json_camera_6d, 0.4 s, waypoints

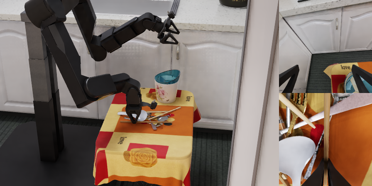R -24 130 2020, 1 89 46, -11 45 -88, 6. L 187 -281 2187, 86 47 21, -14 60 -79, 99. Base. Camera 1052, 0 -89 -46
{"right": {"position": [-0.024, 0.130, 2.020], "rotation": [0.994, 0.041, -0.105, -0.112, 0.454, -0.884], "gripper": 0.006}, "left": {"position": [0.187, -0.281, 2.187], "rotation": [0.491, -0.647, -0.583, -0.139, 0.602, -0.786], "gripper": 0.099}, "base": [0.000, 0.000, 0.000]}

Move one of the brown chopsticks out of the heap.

{"right": {"position": [-0.030, 0.126, 2.018], "rotation": [0.992, 0.070, -0.108, -0.128, 0.446, -0.886], "gripper": 0.000}, "left": {"position": [0.187, -0.280, 2.187], "rotation": [0.491, -0.650, -0.580, -0.134, 0.601, -0.788], "gripper": 0.099}, "base": [-0.001, 0.000, 0.000]}
